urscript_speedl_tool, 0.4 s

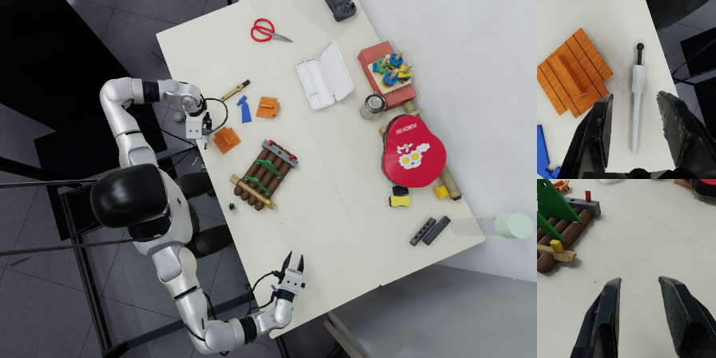R 83 920 -63, 29 37 88, 95 0 -31, 29. L -221 970 349, 2 95 -30, -100 2 1, 35. Camera 1040, 0 98 19, 100 0 0

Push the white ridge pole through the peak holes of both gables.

speedl(in_tool([0.001, 0.000, 0.000, 0.00, 0.00, 0.00]), a=5) # right
rq_move(164) # right
speedl(in_tool([-0.005, 0.003, 0.010, -0.01, -0.03, 0.03]), a=5) # left
rq_move(142) # left
